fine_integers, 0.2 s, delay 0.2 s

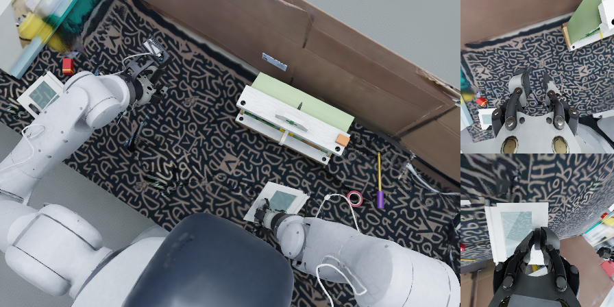R 268 -33 126, 9 44 -89, -30 87 39, 11. L 398 346 218, 60 -16 -79, -26 -97 0, 21. Camera 185 14 1272, 14 9 -99, 53 -85 0
26820,-3258,12608,-4191,28817,6455,1058,39835,34624,21752,28644,-3823,9932,2078

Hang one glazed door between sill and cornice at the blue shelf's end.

30482,-5138,12407,-6845,26237,7039,0,39834,34622,21752,28649,-3834,9936,2182
